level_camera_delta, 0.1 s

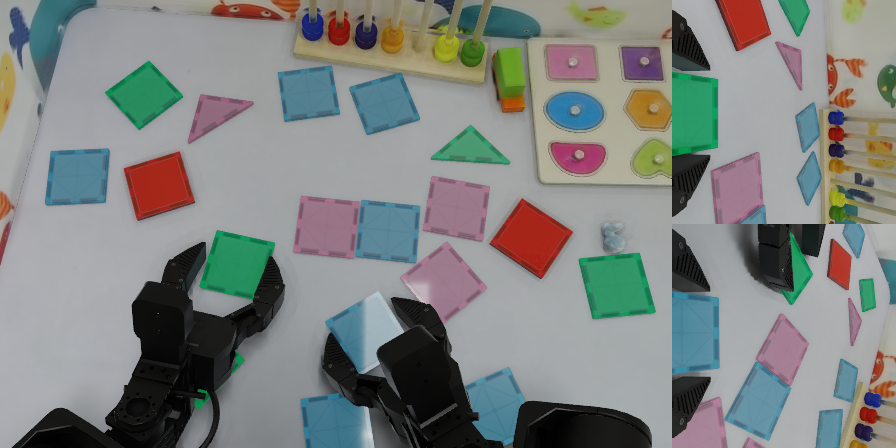R 34 738 147, -37 66 65, 87 0 50, 79. L -119 738 227, 18 53 83, 98 0 -22, 79. Camera 752, 0 94 34, 100 0 0

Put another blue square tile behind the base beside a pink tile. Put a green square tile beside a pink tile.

R499496499500500500486 L501496500500500500486
